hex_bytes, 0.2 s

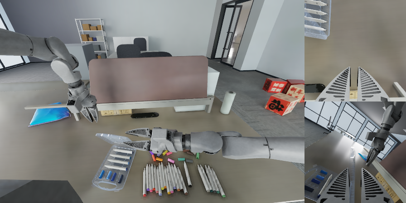R -114 413 392, -95 19 26, 13 -51 85, 35. L -345 445 567, 3 98 18, -100 3 1, 20. Base. Camera 568, -1 50 87, 100 1 0

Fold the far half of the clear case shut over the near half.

7E663481787976C525B31804807805800800800D21800800800
